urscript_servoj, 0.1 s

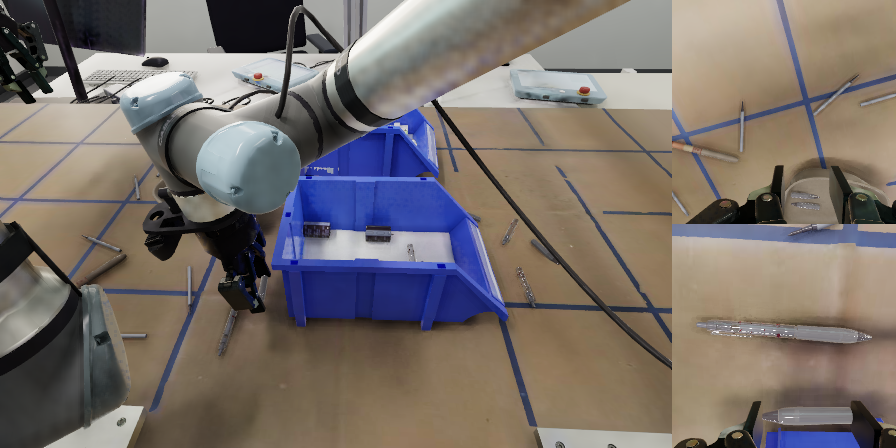R joints 140 -63 102 -122 -97 -42, 289 123 48, 2 -18 -98, 100 6 0, 63. L joints -55 -100 -92 -86 79 -39, 530 522 254, 0 -23 -97, 97 -26 6, 34. Camera -68 -18 508, 74 5 -67, 5 -100 -2
servoj([2.4455, -1.1028, 1.7796, -2.1264, -1.7004, -0.7410]) # right
rq_move(72) # right
servoj([-0.9634, -1.7383, -1.6006, -1.4987, 1.3859, -0.6876]) # left
rq_move(157) # left

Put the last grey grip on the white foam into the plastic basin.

servoj([2.4415, -1.1005, 1.7719, -2.1221, -1.6970, -0.7381]) # right
rq_move(111) # right
rq_move(158) # left
